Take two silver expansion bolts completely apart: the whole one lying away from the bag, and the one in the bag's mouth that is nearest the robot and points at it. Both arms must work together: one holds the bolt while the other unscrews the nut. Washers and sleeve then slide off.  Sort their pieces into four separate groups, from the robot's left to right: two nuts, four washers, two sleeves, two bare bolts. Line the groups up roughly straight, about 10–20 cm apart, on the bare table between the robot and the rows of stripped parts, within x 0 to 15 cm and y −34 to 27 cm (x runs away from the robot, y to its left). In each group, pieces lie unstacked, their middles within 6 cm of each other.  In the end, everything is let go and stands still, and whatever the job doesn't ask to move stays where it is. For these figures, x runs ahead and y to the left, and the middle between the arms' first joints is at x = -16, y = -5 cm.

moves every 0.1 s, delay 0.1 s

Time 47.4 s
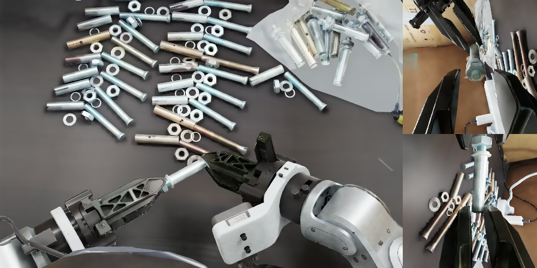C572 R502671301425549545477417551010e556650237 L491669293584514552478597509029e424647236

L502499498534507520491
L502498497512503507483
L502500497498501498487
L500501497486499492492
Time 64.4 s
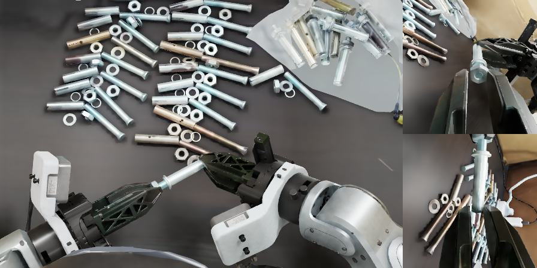C572 R502671300425548545477417551010e555650237 L490669292584514552541420456015e425647233

L504501500510502506521
L503501501530505518510
R498500498 L501501501546507527500
R498500498 L501500501558509533500
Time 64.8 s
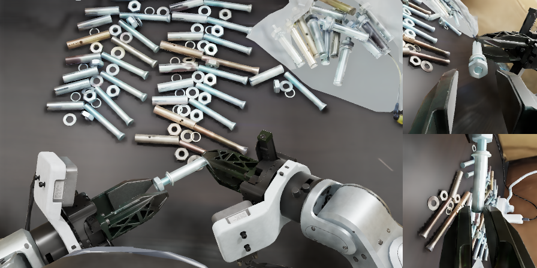C572 R503671301426548546478417552010e555650237 L490669292584515552548435441032e425647233

R498500498 L501499500561510535500
R499501499 L501500499561510536500
L501499498561511536500
L502499498561511535500
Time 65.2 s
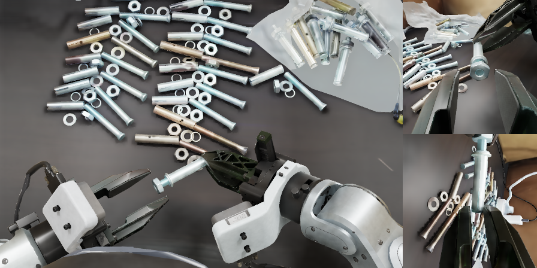C572 R502671301425548546478417551010e555650237 L490669293584515552552509415030e426648233

L502500498561511535500
L502500497561511535500
L500500498561511536500
L500499498561511536500
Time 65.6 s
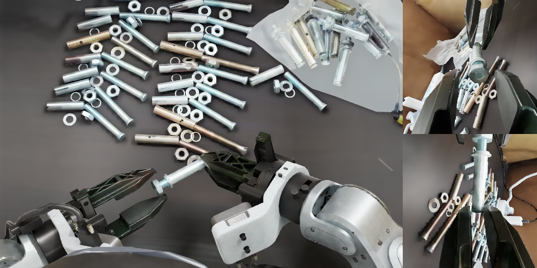C572 R502671301425548545478417551010e555650237 L490669293584514553522579443030e426648234

L501498499561511536500
L501497499561511535500
L501497499561511535500
L501498499548509528490
